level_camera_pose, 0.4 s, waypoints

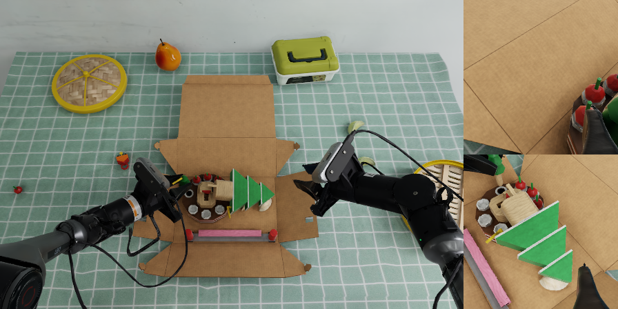R 149 655 301, -64 62 45, 58 0 81, 35. L -113 759 333, 66 45 60, 67 1 -75, 22. Camera 851, 0 88 47, 100 0 0
R537664325436562545558500581035 L472690333566545560567501425022

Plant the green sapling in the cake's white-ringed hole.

R537664325436562546558500581035 L473690332569543559566498425015
